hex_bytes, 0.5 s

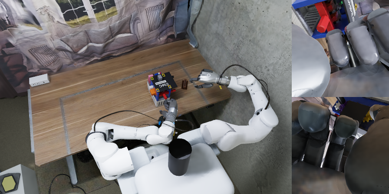R 318 1015 776, -47 83 31, 68 56 -48, 24, tips -48 -148 231, -46 -180 230, -8 -128 156, 13 -124 144, 20 -139 139. L 122 1063 646, -57 39 72, 69 -26 68, 93, tips -70 123 226, -70 230 222, -16 144 139, 0 148 130, 17 150 126. Camera 1238, 0 83 55, 100 0 0

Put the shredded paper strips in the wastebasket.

done
